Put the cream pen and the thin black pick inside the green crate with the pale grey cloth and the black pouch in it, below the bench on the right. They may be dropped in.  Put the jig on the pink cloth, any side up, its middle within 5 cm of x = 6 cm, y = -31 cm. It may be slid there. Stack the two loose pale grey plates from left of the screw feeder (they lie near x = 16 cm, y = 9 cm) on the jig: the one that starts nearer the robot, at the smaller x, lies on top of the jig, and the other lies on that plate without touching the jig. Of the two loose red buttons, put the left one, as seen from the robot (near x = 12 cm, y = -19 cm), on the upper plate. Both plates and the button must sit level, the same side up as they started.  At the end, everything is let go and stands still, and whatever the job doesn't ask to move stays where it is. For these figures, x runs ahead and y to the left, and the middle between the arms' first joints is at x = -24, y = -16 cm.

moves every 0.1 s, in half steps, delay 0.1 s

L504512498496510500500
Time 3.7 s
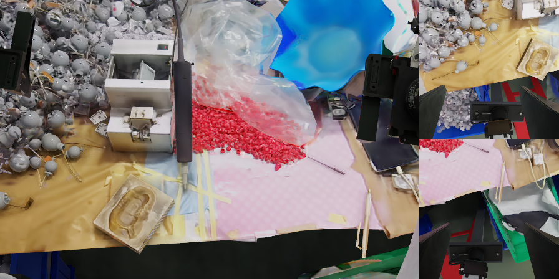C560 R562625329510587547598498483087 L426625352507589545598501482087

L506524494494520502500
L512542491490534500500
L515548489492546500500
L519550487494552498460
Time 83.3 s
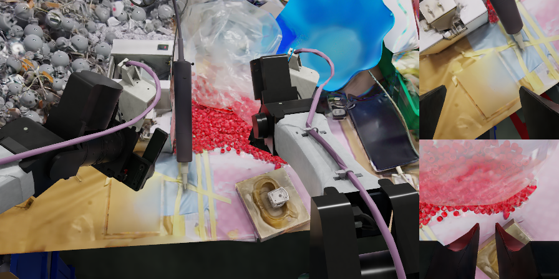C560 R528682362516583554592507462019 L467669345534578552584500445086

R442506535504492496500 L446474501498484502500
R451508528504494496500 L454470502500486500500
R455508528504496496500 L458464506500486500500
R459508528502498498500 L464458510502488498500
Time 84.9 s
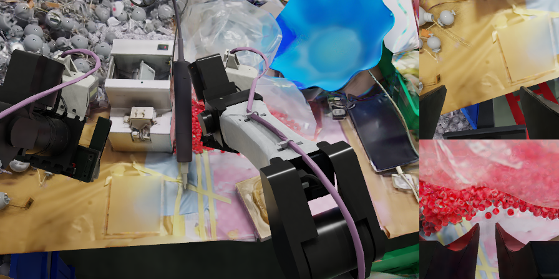C560 R507690366509585552597504476019 L444667341514590542595500469086

R499514512500504496500 L491470512504496498500
R501512512 L493470512504498498500
R499510512 L499472514508498498500
R499506514 L503472514508500498500
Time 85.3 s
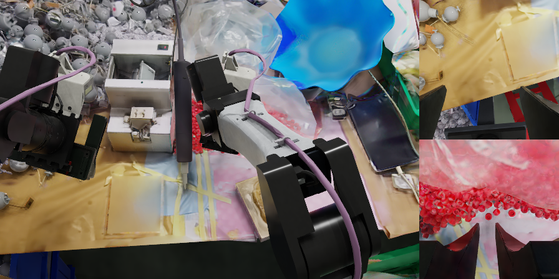C560 R507692366509586551597504476019 L442666341512591540596500471086

R499504514502504496500 L503474512508500498500
R499504514 L503474512508500498500
R499504514502504496500 L503474512508500498500
R500504510 L502478510508500498500
R502502506 L500486506
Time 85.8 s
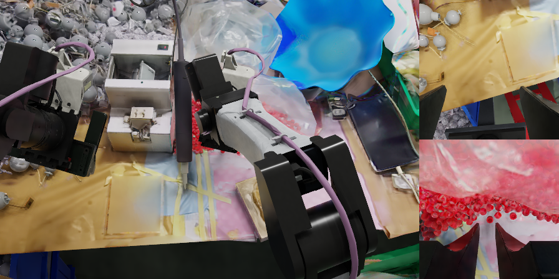C560 R507692367510585551597503476019 L442665342513590542596500471086

L500492502
L500492502
L500494500
L500496500
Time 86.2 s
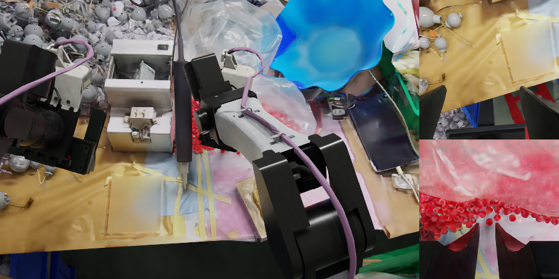C560 R507692368512585551597502474019 L442664343513589543596500471086

hold
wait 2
R498508498
R498516498498498500500
R500522498496500498500
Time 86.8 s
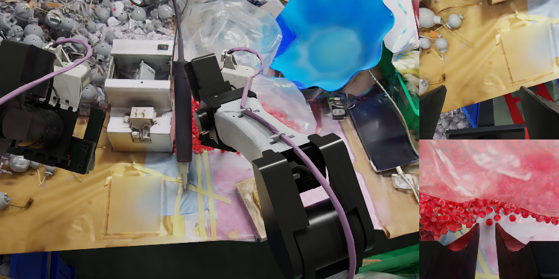C560 R507692368512585551597502475019 L442663343513589544596500471086

R502524496494500498500
R502522496
R500516498496500498500
R500514498
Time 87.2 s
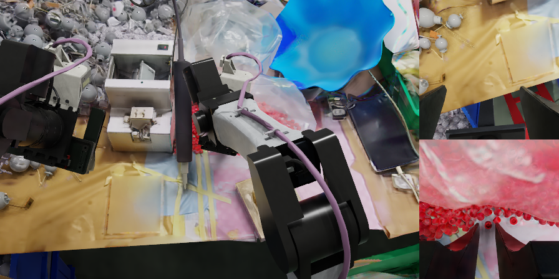C560 R507696367513586549597500475019 L442663343513589544596500471086

R500514498
R502508498
R502506498
R502504498
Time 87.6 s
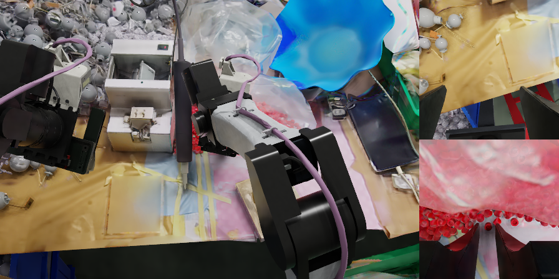C560 R507697367513587548597499475019 L442663343513589544596500471086

R502500500
R502500500500500500495
R500500500500500500495
R500500500500500500494
R500500500500500500495
R502500500500500500495
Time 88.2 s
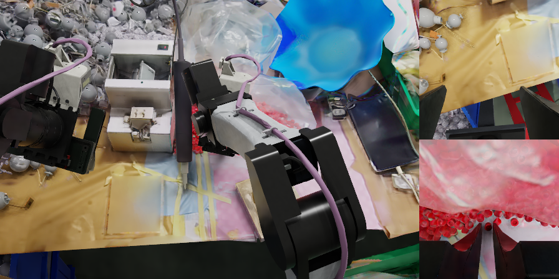C560 R507697367513587548597499475011 L442663343513589544596500471086

R500500500500500500495
R500500500500500500495
R500500500500500500495
R500500500500500500495
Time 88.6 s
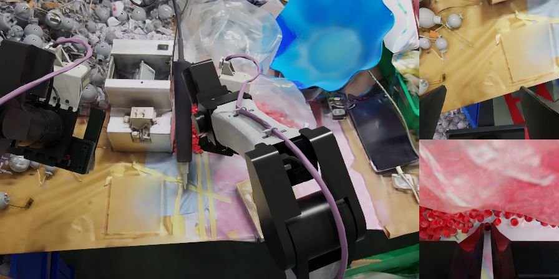C560 R507697367513587548597499475008 L442663343513589544596500471086

R500500500500500500507
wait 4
R498474504506500504500
R498448510514500505500
R510424504518498507500
R524402495524498509500
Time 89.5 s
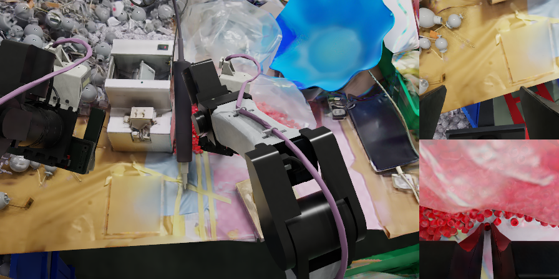C560 R507697367513587548597499475008 L442663343513589544596500471086

R541418476520494507500
R554450459514492503500
R561482447504488500500
R557492439500484500500
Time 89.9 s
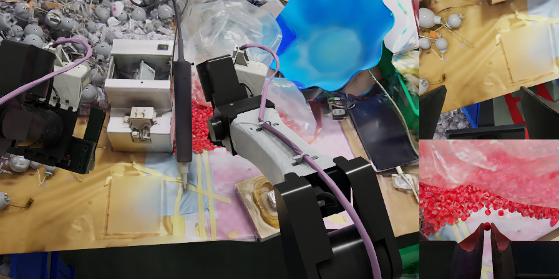C560 R512685365510580559597506475008 L442663343513589544596500471086

R549480440502484500500
R543470442504484500500
R537466446504486502500
R535472448504488502500
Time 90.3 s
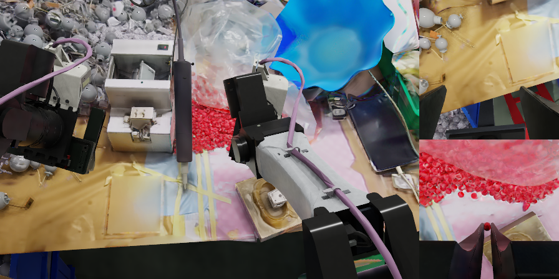C560 R520683357509580560598505479008 L442663343513589544596500471086

R533480446500490500500
R529488446498492500500
R526492451498492500500
R524496453498492500500
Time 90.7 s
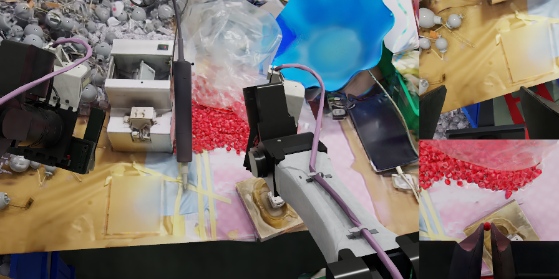C560 R526679351509579561598504480008 L442663343513589544596500471086

R522500453496492500500
R520504455496494500500
R516508459496494502500
R514510461494494502500
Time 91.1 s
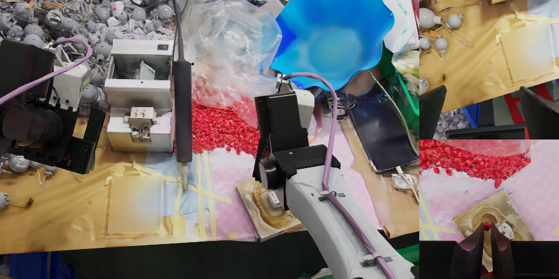C560 R529679346509579560598503481008 L442663343513589544596500471086

R512514463492494500500
R510514467492494500500
R507512474494494502500
R507512476494494502500
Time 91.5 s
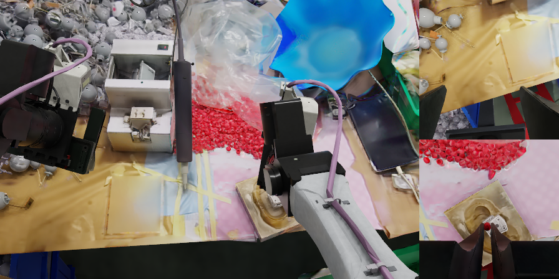C560 R531680343510581558598502481008 L442663343513589544596500471086

R505516476494494502500
R503514478494496502500
R503516478494496502500
R503518480492496502500
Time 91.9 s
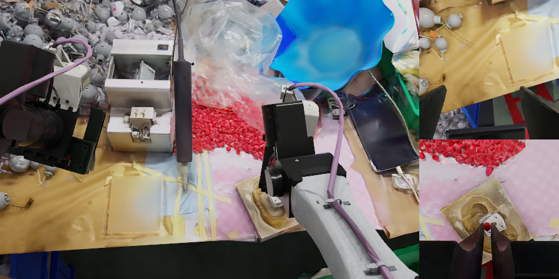C560 R531681341510582556598501482008 L442663343513589544596500471086

R503518480492496502500
R503518480494496502500
R503516482494496502500
R503516482494496502500
R501514484494496502500
R501514484494496502500
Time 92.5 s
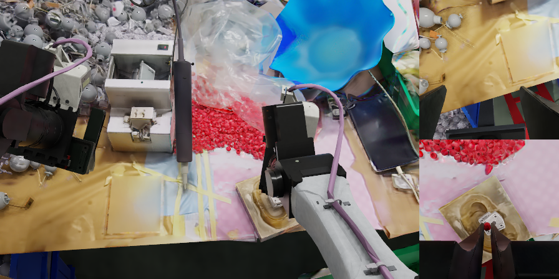C560 R531682341510582556598501482008 L442663343513589544596500471086

R501510486496496502500
R500506490
R500500496
hold
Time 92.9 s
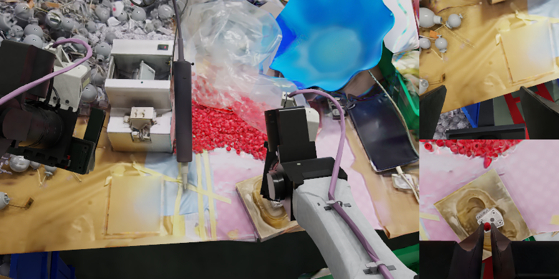C560 R532684339508584554599501483008 L442663343513589544596500471086

R500496500
R500496500
R500496500
hold
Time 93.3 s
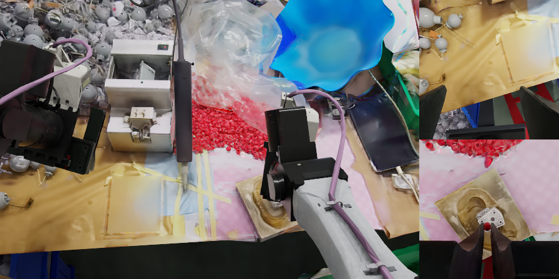C560 R532684339508584554599502484008 L442663343513589544596500471086

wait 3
R504508500496502498500
R508516502494504498500
R506524502490504496500
R506532500488502497500
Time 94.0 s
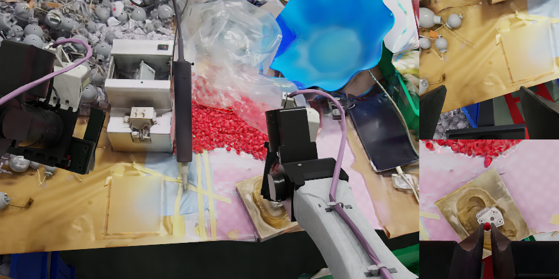C560 R532684339508584553599502483008 L442663343513589544596500471086

R504526502490502498500
R504514504
R502508506
R502506506
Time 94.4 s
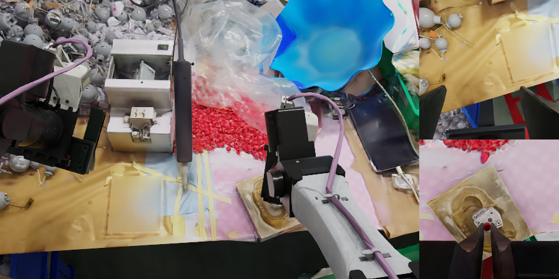C560 R532687338508586550598500483008 L442663343513589544596500471086

R500506506
R500502506
R500498508500502500519
R500498508500500500519
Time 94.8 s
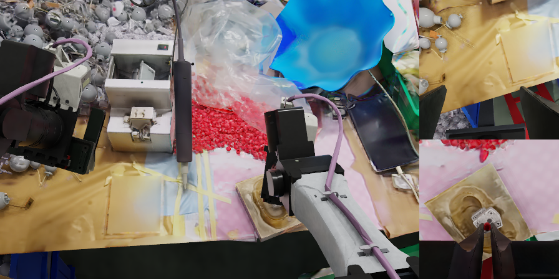C560 R532688338509587549598500483011 L442663343513589544596500471086

R500498506500502500512
hold
hold
hold
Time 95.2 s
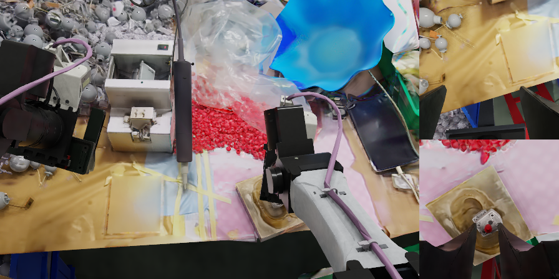C560 R532688338509587548598500483026 L442663343513589544596500471086

R502478506508500500500
R500460508516500501500
R508432508522502501500
R516408505528502503500
R532408496522502501540
R539416488516500499540
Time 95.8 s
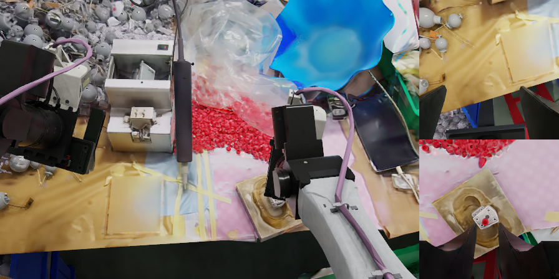C560 R533682338509584553598502481026 L442663343513589544596500471086

R539434480508498498540
R535444476504494498522
R531452476502492498514
R527456475500492500500
